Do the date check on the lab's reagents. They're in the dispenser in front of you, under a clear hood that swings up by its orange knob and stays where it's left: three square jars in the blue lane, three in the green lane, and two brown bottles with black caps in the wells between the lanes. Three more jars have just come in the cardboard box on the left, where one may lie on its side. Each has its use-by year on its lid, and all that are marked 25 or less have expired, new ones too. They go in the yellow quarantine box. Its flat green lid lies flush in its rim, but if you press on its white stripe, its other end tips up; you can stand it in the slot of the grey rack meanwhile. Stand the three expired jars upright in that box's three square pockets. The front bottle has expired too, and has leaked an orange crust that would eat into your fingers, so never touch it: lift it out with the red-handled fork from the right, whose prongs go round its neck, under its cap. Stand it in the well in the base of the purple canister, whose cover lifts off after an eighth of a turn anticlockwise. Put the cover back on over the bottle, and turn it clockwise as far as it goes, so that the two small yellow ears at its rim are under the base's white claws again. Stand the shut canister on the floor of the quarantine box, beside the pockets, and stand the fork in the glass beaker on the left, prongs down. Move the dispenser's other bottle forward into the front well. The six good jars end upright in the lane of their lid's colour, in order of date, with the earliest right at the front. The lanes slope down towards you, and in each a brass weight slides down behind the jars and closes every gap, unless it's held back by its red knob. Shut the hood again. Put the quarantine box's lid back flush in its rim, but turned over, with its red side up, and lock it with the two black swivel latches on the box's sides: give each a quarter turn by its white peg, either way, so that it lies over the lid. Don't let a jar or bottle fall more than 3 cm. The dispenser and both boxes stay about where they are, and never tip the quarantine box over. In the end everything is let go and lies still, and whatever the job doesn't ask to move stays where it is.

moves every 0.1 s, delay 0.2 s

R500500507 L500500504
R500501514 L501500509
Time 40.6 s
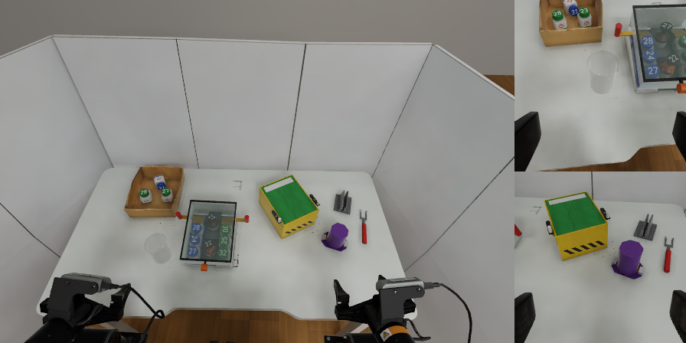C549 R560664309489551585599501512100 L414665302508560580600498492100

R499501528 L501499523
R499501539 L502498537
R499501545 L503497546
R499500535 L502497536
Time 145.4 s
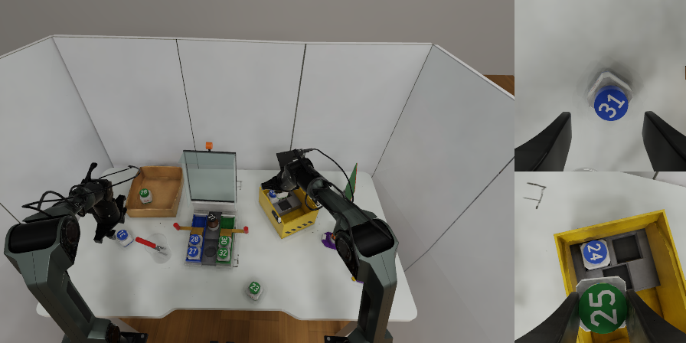C549 R522689398489590542596499528033 L385709361486599501512500599053

R512506536497491500490
R511506535497491500490
R506502522498494501490
R500498509499496501490
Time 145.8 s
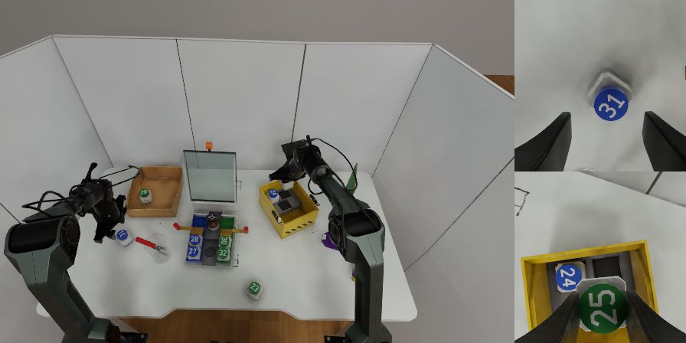C549 R527692409487592538594499535033 L385709361486599501512500599053

R496507503
R493516502
R493524503
R493525503
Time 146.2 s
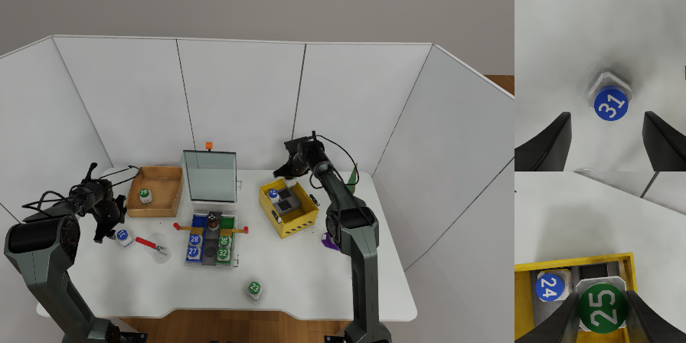C549 R530696413487593535593499538033 L385709361486599501512500599053

R493521503
R493510503502499503490
R494507503502499503490
R494505503502500502490
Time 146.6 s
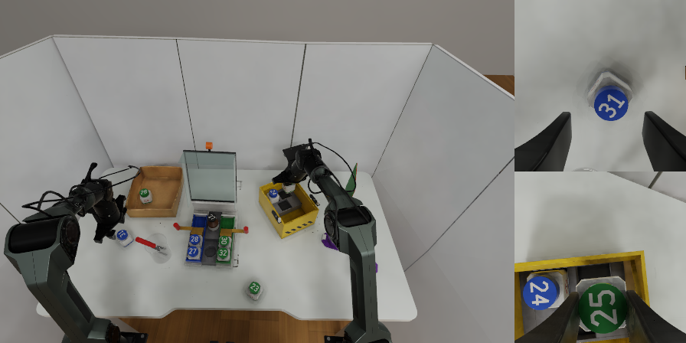C549 R529704413487593534592499538033 L385709361486599501512500599053

R494506502
R494507502
R495507502
R495506502
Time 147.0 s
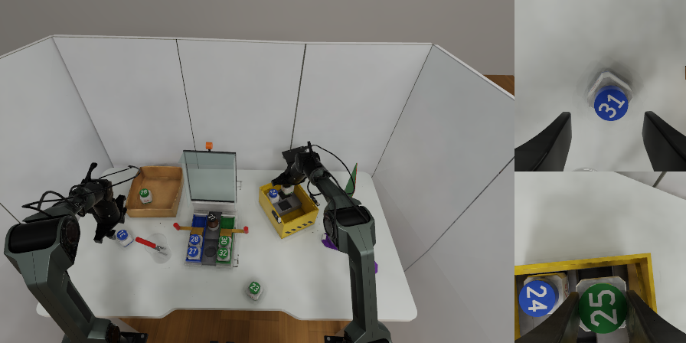C549 R529708414486593535592499538033 L385709361486599501512500599053

R495505502
R495502502
R495500501
R495498501
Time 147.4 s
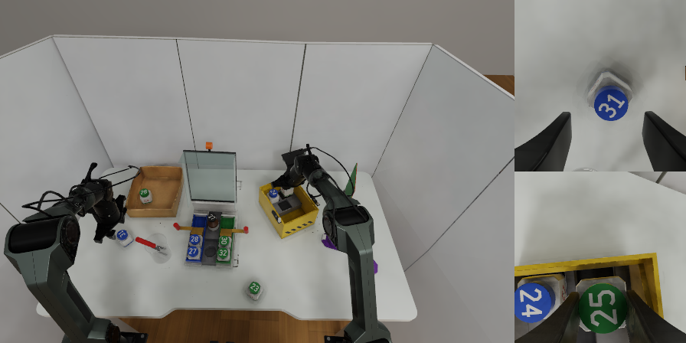C549 R529711414486593535592499538033 L385709361486599501512500599053

R496497501
R495496501
R495496501
R496496501
R496497501
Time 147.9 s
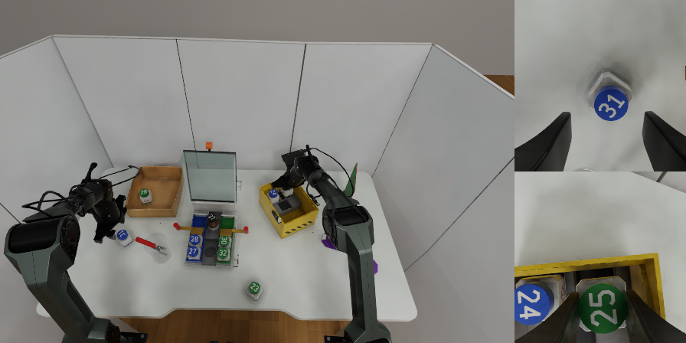C549 R529711414486593535592499538033 L385709361486599501512500599053

R497497500
R497497500
R498497500
R499497500
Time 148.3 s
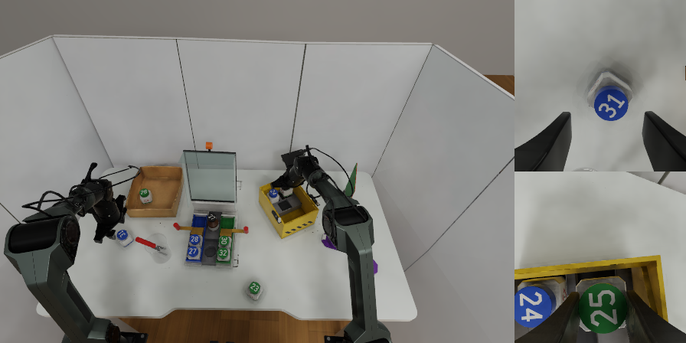C549 R528711414486592536592500538033 L385709361486599501512500599053

R500497501
R501497501
R501497501
R501497501
R501498500
hold
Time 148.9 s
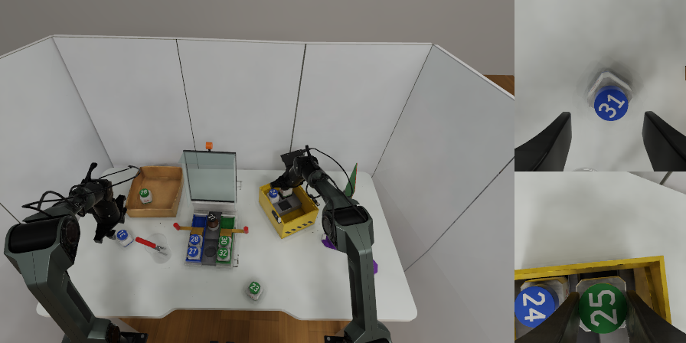C549 R528711414485592536592500538033 L385709361486599501512500599053

hold
hold
hold
hold
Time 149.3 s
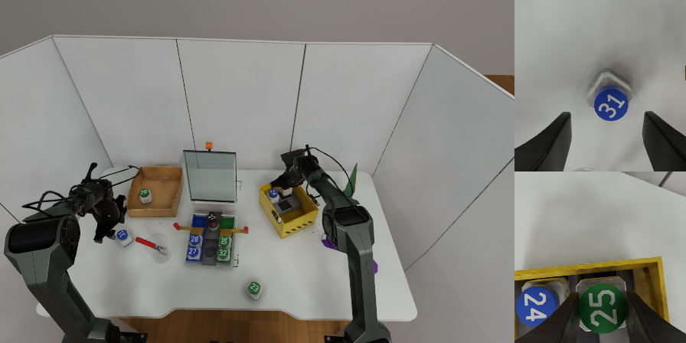C549 R528710414485592536592500538033 L385709361486599501512500599053

R499504500500499501490 L499512502500499500500
R498508501 L498524505
R498510501 L498522504
R499512501 L499516501
R499513501 L499517500
R500514500 L498522501
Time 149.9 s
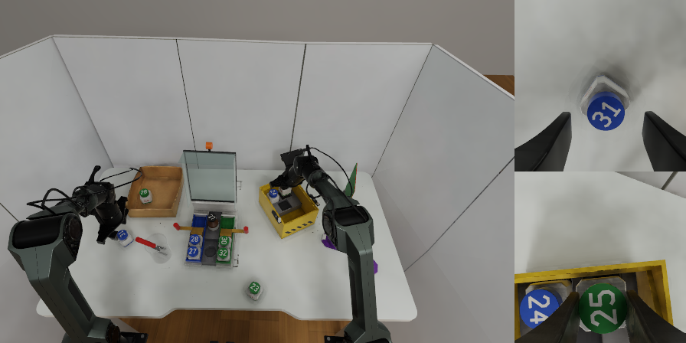C549 R527710415484592537592501539033 L385713362486599503511499599053

R499513501 L498523501
R499513501 L498519500
R499513502 L499511499
R499512503 L499507499
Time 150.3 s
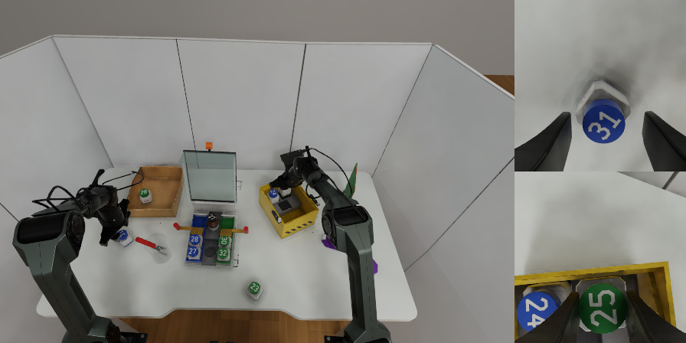C549 R527712415484592537592501539033 L384718363486599503511499599053

R499512503 L499506498
R500512503 L499506498
R500510503 L499506498
R500508502 L499505498
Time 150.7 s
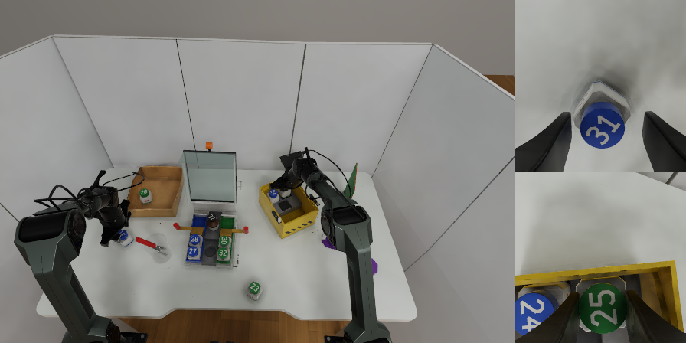C549 R527714415484592536592501539033 L384718363486599503511499599053

R500508501 L499504498
R500507501 L500502499
R500507501 L500501499500499500460
R500506501 L500501500500499500460
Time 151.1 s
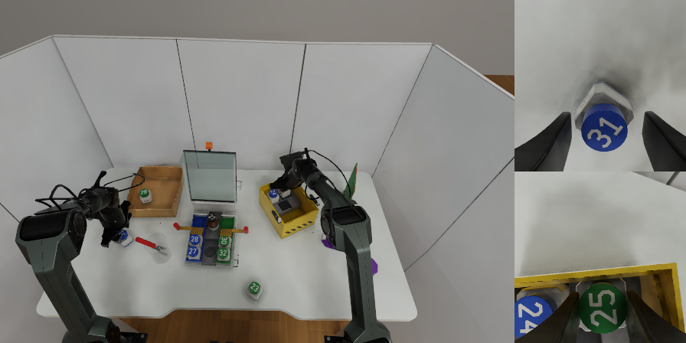C549 R527714415484592536592501539033 L384720363486599502511500599053

R500506501 L500500500500500500460
R499505501 L500500500500500500468
R499505501 L500500500500500500468
R500505501 L500500500500500500468
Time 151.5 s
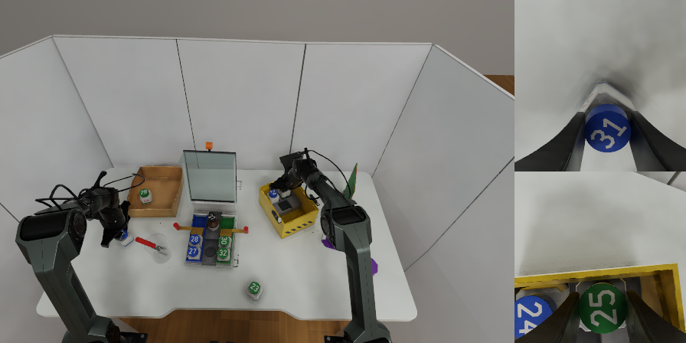C549 R527714415484592536592501539033 L384720363486599502511500599032

R500505501500500500514 L500493499
R500505501500500500510 L501486499
R500485500500500500508 L501474498
R501460497 L501462499
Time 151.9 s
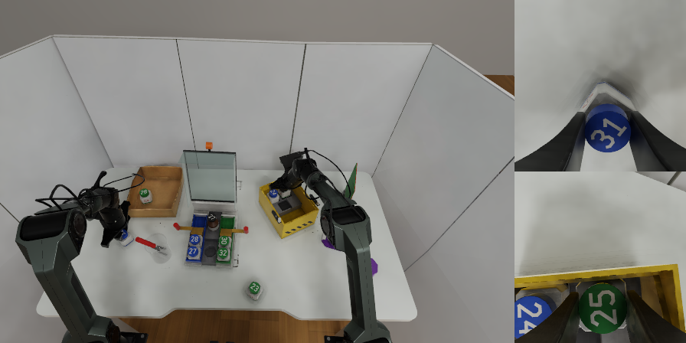C549 R526716416484592537592501539043 L384720362486599502511500599032

R496453484499498500500 L501467500
R491457471500496500500 L501478502
R486466460499494500500 L502488502
R488480468499495499500 L502491502
